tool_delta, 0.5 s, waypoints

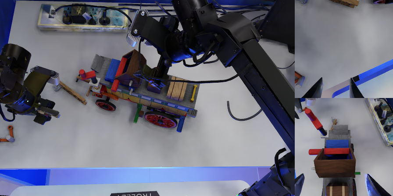R 26 580 338, -62 76 18, 30 1 95, 86. L -235 734 246, 17 99 -1, 91 -16 -38, 37. Camera 856, 5 92 38, 100 -6 0

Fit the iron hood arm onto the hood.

R500500500500500500501 L445411540526434524501
